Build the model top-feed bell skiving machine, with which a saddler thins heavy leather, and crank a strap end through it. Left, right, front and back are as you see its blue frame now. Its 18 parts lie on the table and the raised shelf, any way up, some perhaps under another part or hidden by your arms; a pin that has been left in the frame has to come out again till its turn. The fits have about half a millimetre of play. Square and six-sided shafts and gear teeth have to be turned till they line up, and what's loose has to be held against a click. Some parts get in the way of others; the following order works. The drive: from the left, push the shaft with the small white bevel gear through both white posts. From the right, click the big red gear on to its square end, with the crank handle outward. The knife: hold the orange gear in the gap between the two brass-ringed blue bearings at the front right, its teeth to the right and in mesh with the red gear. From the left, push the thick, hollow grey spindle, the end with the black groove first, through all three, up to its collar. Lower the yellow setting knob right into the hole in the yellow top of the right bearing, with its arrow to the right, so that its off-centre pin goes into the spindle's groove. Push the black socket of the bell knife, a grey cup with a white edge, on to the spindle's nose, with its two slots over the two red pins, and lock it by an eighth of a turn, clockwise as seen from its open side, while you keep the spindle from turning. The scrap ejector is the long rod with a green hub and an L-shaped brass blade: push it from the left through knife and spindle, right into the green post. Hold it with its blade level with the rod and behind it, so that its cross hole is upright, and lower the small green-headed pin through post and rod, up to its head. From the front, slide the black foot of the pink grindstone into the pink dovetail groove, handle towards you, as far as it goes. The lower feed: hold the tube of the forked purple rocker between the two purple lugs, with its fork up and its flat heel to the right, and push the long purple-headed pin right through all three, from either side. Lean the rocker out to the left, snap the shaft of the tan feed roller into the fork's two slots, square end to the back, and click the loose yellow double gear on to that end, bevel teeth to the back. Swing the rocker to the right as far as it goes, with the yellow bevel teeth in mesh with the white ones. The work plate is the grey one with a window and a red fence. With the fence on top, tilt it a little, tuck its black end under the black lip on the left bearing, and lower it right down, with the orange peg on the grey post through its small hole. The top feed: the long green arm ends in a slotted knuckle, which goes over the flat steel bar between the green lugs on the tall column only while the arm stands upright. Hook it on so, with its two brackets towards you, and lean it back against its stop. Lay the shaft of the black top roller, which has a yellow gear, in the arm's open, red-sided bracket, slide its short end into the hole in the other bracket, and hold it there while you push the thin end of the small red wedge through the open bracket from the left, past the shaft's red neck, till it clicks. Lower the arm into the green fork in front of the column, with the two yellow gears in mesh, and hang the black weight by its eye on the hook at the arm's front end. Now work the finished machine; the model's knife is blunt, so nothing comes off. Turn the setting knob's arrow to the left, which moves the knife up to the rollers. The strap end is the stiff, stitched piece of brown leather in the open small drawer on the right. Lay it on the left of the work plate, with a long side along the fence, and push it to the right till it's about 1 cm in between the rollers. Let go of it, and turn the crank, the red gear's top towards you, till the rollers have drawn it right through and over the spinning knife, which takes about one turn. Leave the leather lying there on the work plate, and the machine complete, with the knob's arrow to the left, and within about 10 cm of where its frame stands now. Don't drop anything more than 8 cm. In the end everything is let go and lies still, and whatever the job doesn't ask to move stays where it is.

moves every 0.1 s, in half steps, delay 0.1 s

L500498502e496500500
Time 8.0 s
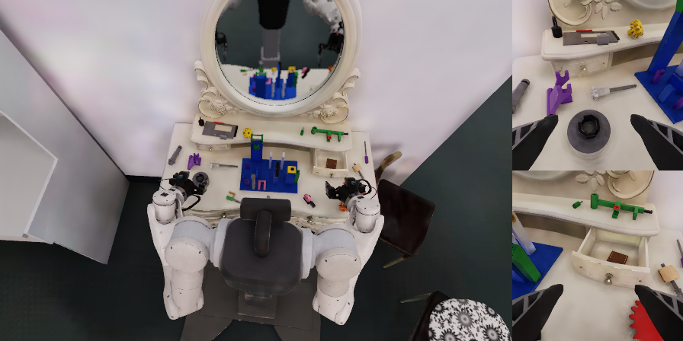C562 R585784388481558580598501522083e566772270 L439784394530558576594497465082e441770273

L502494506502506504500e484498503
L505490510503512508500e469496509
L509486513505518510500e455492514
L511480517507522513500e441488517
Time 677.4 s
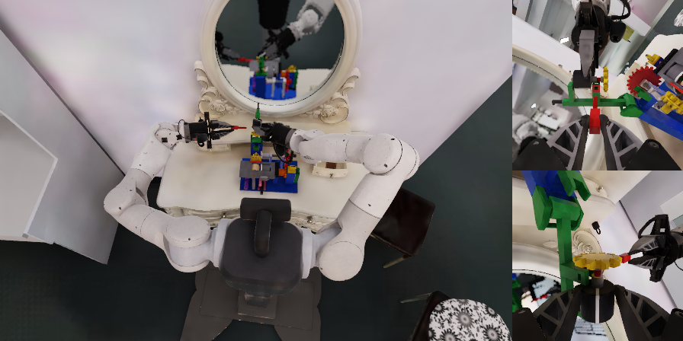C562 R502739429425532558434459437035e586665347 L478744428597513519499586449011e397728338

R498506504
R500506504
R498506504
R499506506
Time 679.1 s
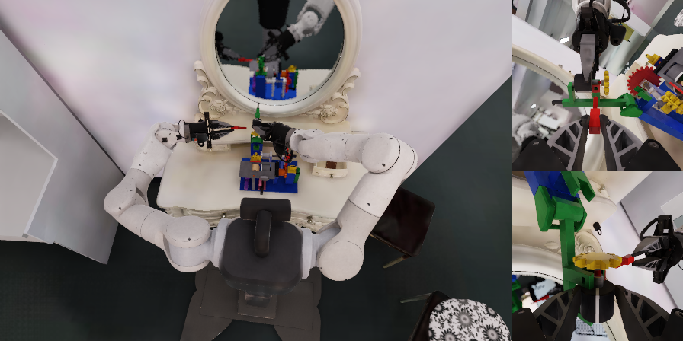C562 R502740430425533557434459437035e586666348 L478744428597513519499586449011e397728338

R502504506
R500504506
R500504506
R500504506
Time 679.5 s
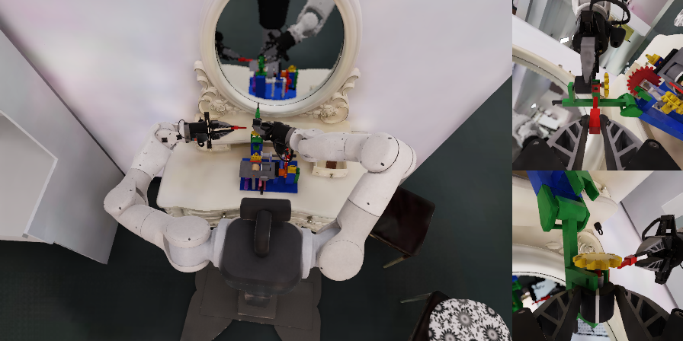C562 R502741431425533557434459437035e585666349 L478744428597513519499586449011e397728338

R500502506
R500502506
R500504506
R500502504
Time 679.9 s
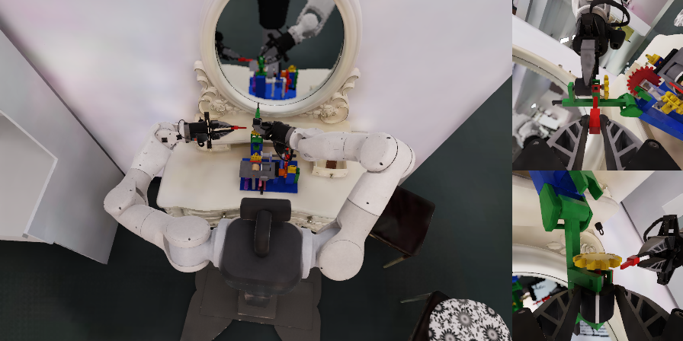C562 R502741432425533557434459437035e585667349 L478744428597513519499586449011e397728338

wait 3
R500500502
hold
R500498502
R500498502
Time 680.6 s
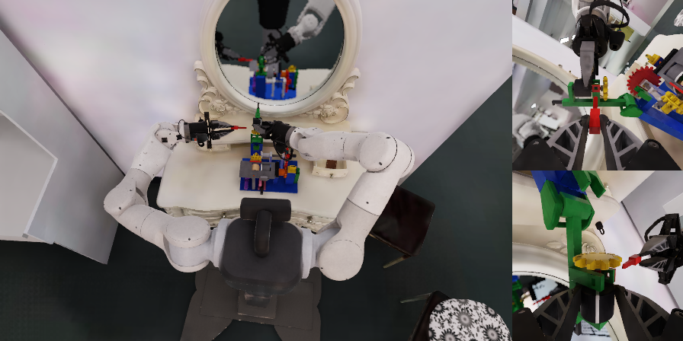C562 R502741433425533557434459437035e585667349 L478744428597513519499586449011e397728338

R500496502
R500496502
R500494502
R500494504
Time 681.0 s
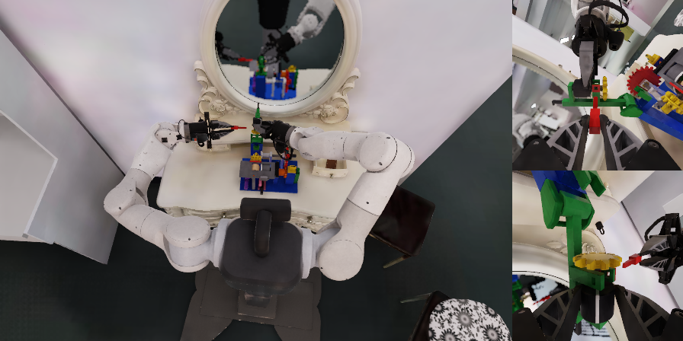C562 R502741433425533557434459437035e585667349 L478744428597513519499586449011e397728338

R500496504
R500496502
R500496502
R500496502
R500496502
R500496502
R500496502
R500496502
R500496502
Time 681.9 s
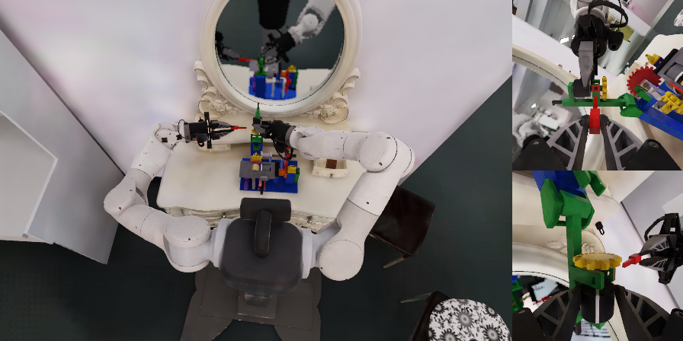C562 R502740433425533557434459437035e585667349 L478744428597513519499586449011e397728338

R500500498
hold
hold
R500498500
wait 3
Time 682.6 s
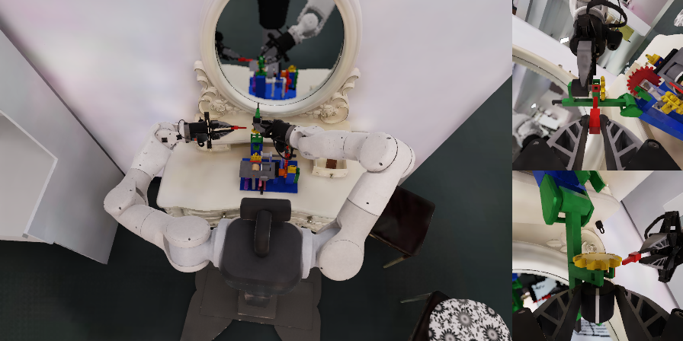C562 R502740433425533557434459437035e585666349 L478744428597513519499586449011e397728338

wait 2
L506500500
L510498501
L512498501
L510498499500498500490
L510498499
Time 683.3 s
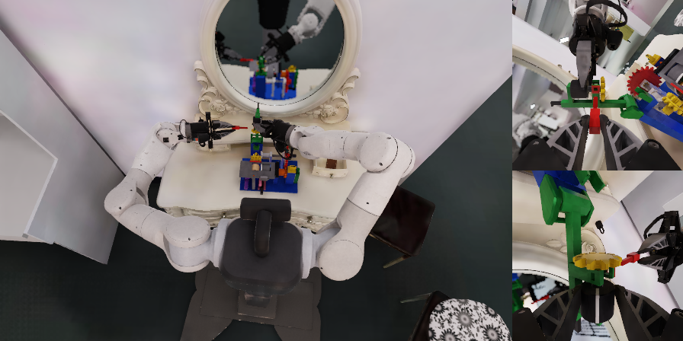C562 R502740433425533557434459437035e585666349 L480744428597513519499586449011e397728338

L510500499502500502490
L510500499
L512498501e504514500
L508498501e504516498
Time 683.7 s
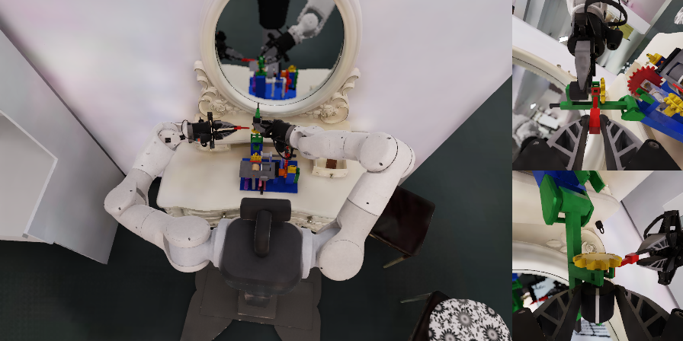C562 R502740433425533557434459437035e585666349 L481744428597514520498586449011e397729338

L510502499
L510502499
L512500499500498500490
L510498499
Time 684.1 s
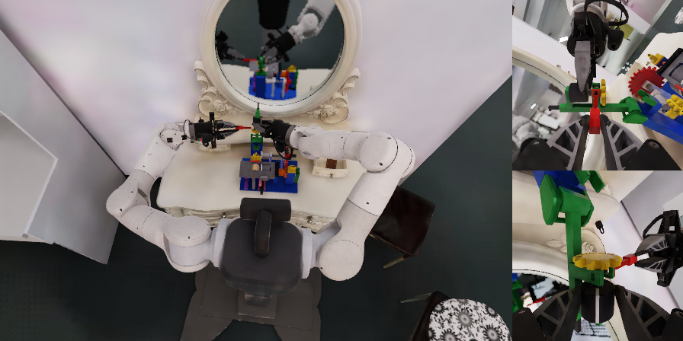C562 R502740433425533557434459437035e585666349 L483744428597514520498586449011e398730338

L508500497
hold
hold
hold
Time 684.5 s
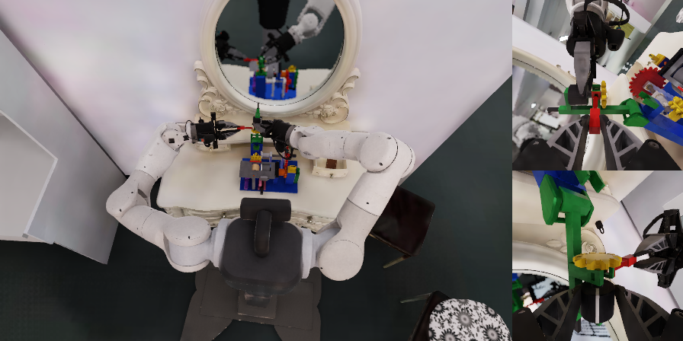C562 R502740433425533557434459437035e585666349 L484744428597514520498586449011e398731338

hold
L500500502502502500490
L502500502502504502490
hold
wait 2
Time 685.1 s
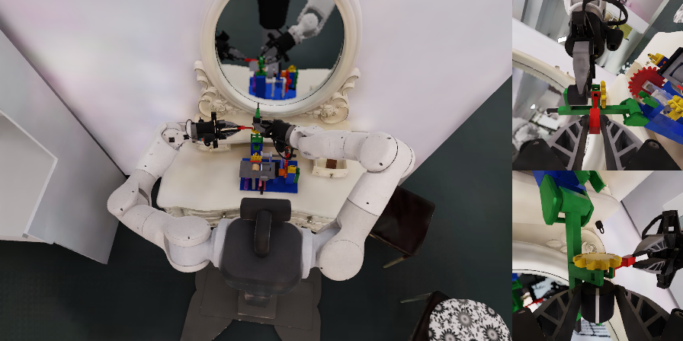C562 R502740433425533557434459437035e585666349 L485744428597515519497587450011e399731339

hold
L502500500
L504500500
L506500500
L506500500
L506500500
L506500500
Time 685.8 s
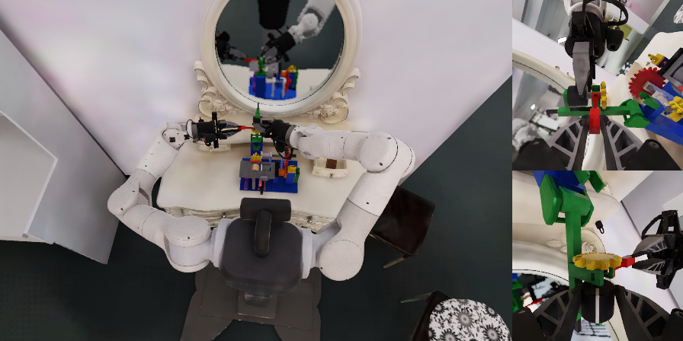C562 R502740433425533557434459437035e585666349 L485744428597514519497587450011e399731339

L508500499
L510500499
L510500499e506514501
L510500499e506514500
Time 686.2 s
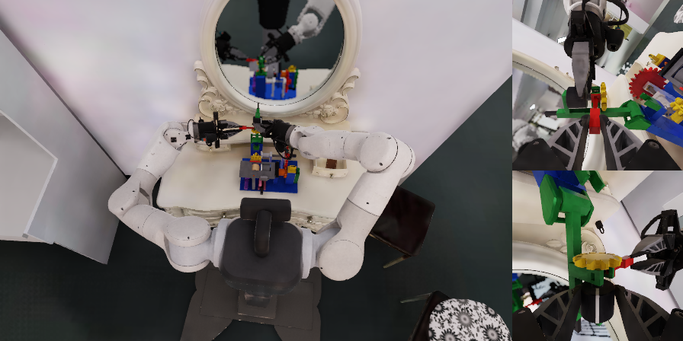C562 R502740433425533557434459437035e585666349 L487744428597515519497587450011e399731340

L510498499
L510498499
L510498499
L510498499
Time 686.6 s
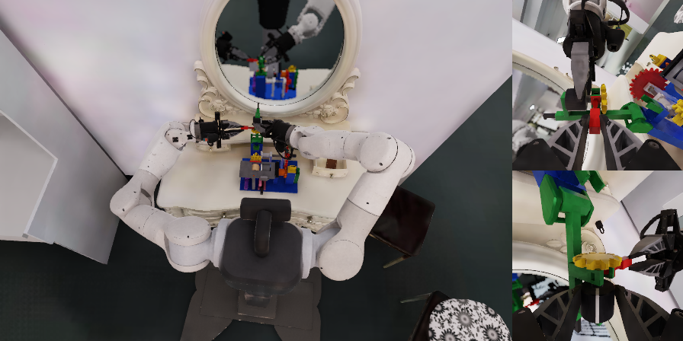C562 R502740433425533557434459437035e585666349 L488744428597515519496587450011e400733340

L510500499
L510500499
L506500500
L504500500
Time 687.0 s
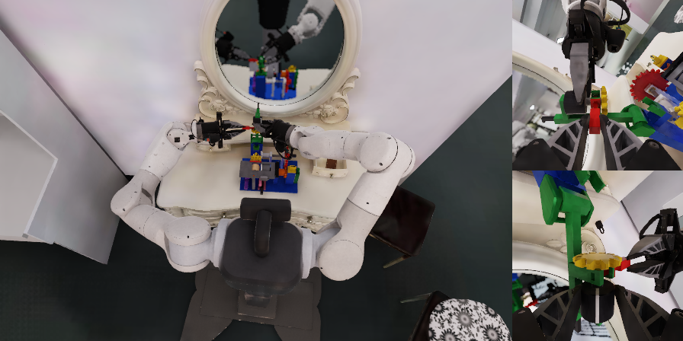C562 R502740433425533557434459437035e585666349 L490744428597515519496587450011e400733340

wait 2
L504500500
L506500500
L508498499
L508498501
L508500501
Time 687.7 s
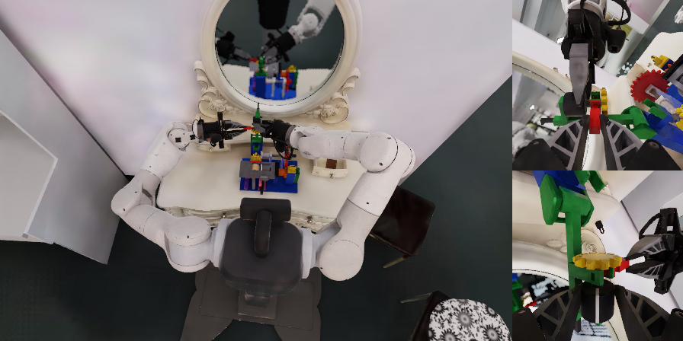C562 R502740433425533557434459437035e585666349 L491744428597515519497587450011e401733340

L508500499
L510500499
L500500500
L500500500
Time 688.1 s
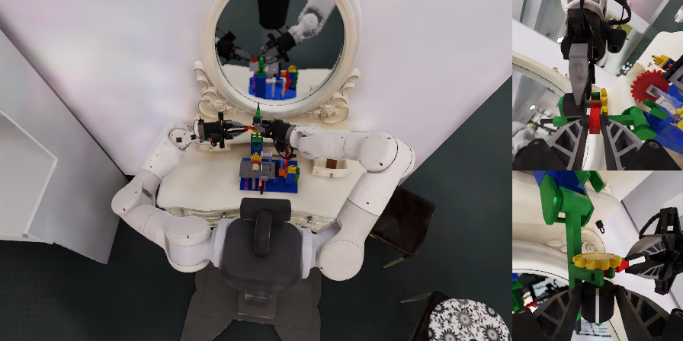C562 R502740433425533557434459437035e585666349 L491744428597515519497587450011e401734340

hold
hold
R500502498500498502514
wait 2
R502514496498500496492
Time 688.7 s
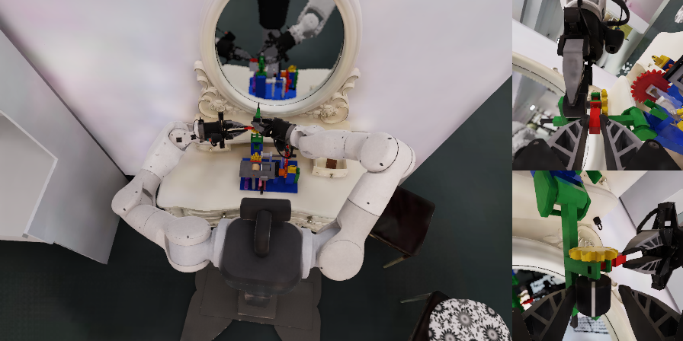C562 R502738434424530557435459436048e585667349 L491744428597515519497587450011e401734340

R504514496496502496491
R502512498496502498494
R500512496
R500512496
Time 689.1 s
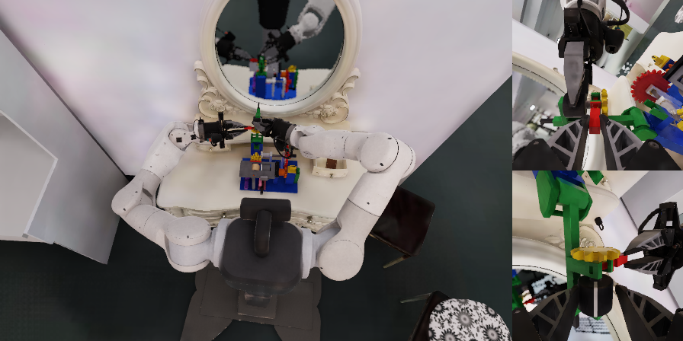C562 R502738434425531558434459437039e585667349 L491744428597515519497587450011e401734340

R500510496
R500510496
R500510496
R500510496
R500510496
R500510496
R502508496
R502506498
hold
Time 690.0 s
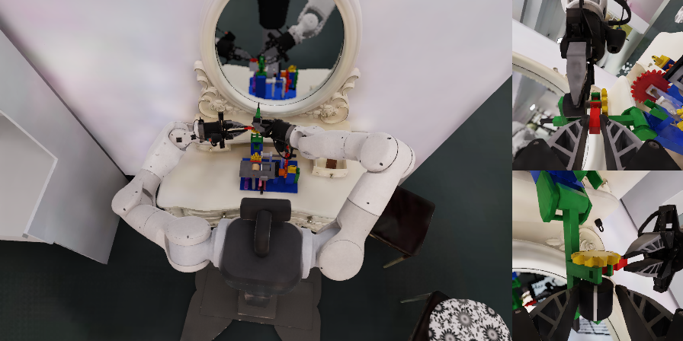C562 R502739433425532557434458437039e585667349 L491744428597515519497587450011e401734340

hold
L502500500500500500504
L504500500
L506500500
L506500498
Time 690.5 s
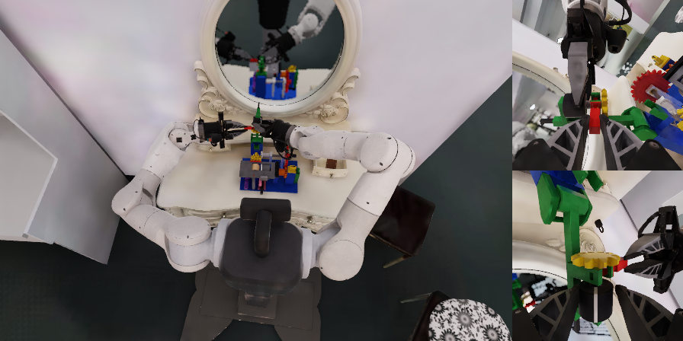C562 R502740433425532557434458437039e585667349 L491744428597515519497587450011e401734340

L508500497
L500500500
hold
hold
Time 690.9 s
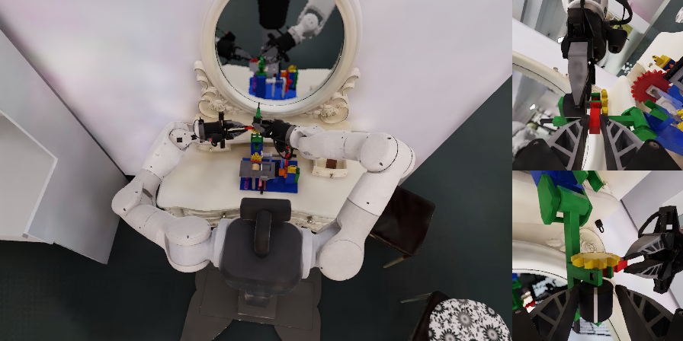C562 R502740433425532557434458437039e585667349 L492744428597514519497587450011e401734340

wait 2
R500500500500498500495
R500500500500500500495
R500498500500500500490
R498498498500500500490
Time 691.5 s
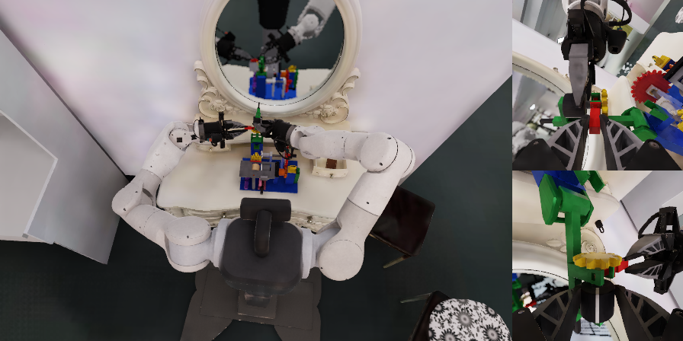C562 R502740433425532557434458437036e585667349 L492744428597514519497587450011e401734340

R498498498500500500495
R498498498500500500495
R498498500500500500495
R498498500500500500505
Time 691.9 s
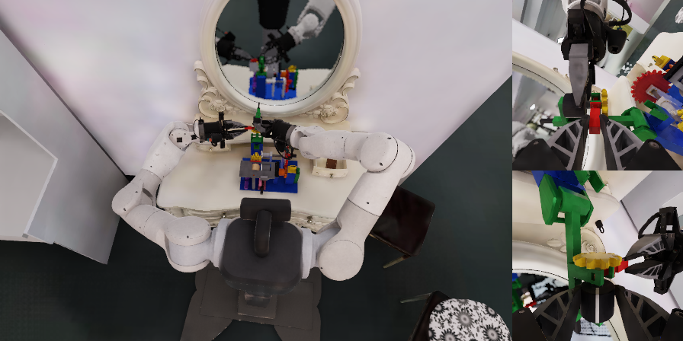C562 R502740433425533557434459437035e585667349 L492744428597514519497587450011e401734340

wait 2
L502500500500500500490
L502500498
hold
L504500498
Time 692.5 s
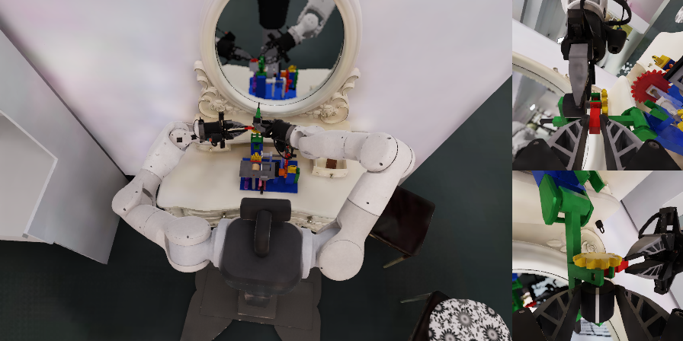C562 R502740433425533557434459437035e585667349 L492744428597515519497587450011e401734340

L506500498
L508500497
L508500497
L510500497
L510500497
L512500497
L512500497
L500500500
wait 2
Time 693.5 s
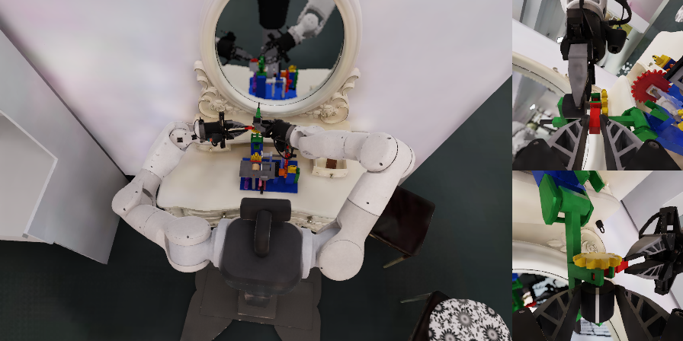C562 R502740433425533557434459437035e585667349 L492744428597515519497587451011e401734340

hold
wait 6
L502500498500500500506
L500500498
hold
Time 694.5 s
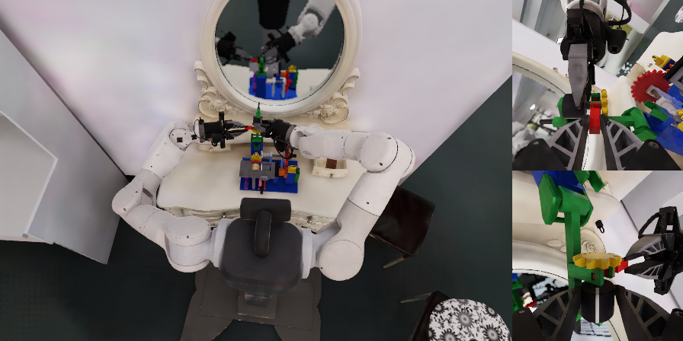C562 R502740433425533557434458437035e585667349 L492744428597515519497587451011e401734340

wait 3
L502498498
L504498500
L506500500
L506500500
